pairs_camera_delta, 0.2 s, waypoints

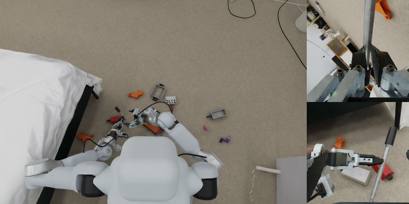R -180 102 1210, -87 -1 49, 33 -76 56, 100. L -219 107 1316, 28 -69 67, -66 37 65, 11. Camera 1495, 0 -34 -94

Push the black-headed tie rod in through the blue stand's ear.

R: position x=+16 y=-15 z=+7 rotation rx=-3.3 ry=+0.4 rz=+4.2 grip=+1 | L: position x=+19 y=+2 z=-15 rotation rx=+4.0 ry=+2.6 rz=-1.9 grip=-11
